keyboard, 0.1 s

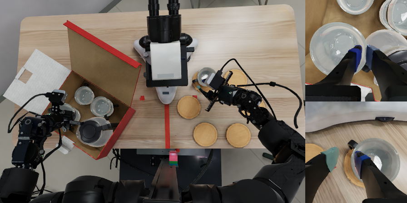R 124 849 184, -65 62 43, 55 -1 84, 23. L -350 790 67, 11 96 26, 98 -6 -18, 5. Camera 926, -7 99 14, 100 7 0

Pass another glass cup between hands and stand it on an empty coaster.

R> a2 r7 s5 q1 L> d7 r9 w1 k1 e3 l1 x5
